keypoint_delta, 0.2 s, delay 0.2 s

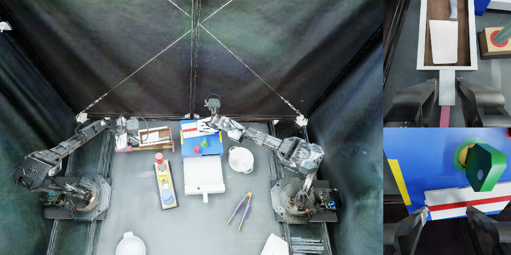R 94 1092 545, -20 89 41, -98 -15 -15, 60. L -249 1117 482, 53 85 7, 16 -2 -99, 22. Camera 1228, 1 90 44, 100 -2 0

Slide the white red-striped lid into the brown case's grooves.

R475500495504501502495500499 L500500500497500521504500478
